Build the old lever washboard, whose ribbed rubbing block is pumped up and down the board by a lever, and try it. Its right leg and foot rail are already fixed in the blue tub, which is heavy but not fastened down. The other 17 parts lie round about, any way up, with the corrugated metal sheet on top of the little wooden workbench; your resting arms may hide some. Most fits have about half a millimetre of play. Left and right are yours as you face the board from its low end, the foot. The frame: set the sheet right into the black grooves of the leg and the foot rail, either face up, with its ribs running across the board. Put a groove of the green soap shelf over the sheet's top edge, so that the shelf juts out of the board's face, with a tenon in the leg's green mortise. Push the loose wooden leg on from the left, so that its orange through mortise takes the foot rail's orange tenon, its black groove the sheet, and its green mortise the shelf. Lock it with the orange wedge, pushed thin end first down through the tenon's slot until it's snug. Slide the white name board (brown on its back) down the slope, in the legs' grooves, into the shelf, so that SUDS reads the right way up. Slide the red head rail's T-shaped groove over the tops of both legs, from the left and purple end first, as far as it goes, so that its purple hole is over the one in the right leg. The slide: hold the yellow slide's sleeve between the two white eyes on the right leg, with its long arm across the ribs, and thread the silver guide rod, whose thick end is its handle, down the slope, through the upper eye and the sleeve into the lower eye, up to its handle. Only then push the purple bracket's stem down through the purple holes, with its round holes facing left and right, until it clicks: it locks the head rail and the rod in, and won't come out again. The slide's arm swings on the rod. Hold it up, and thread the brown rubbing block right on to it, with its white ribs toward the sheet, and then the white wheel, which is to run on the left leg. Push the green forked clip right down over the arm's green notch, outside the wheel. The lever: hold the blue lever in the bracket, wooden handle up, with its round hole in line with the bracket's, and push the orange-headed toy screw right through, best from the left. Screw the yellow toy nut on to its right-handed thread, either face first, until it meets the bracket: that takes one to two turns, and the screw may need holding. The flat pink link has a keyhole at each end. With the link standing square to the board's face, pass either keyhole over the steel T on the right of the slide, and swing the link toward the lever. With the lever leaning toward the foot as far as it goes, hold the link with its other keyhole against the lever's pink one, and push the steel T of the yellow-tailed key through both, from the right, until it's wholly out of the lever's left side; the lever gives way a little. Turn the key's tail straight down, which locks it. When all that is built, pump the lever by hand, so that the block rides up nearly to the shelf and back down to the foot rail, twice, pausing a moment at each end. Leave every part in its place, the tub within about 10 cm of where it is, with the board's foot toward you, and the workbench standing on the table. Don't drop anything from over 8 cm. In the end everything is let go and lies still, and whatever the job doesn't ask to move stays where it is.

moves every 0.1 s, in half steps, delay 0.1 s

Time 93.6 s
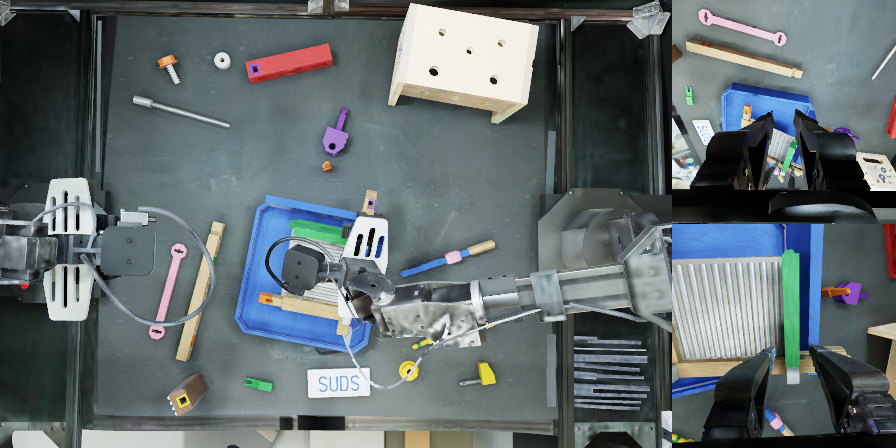C587 R508686254481590539519464592034 L437655249523597501492501600032

R521428468500486503500 L507552475489460517500
R529436474502474501500 L507554475489460517500
R535450482503464500500 L506554477489460517500
R544464490503458497500 L506554474489462517500
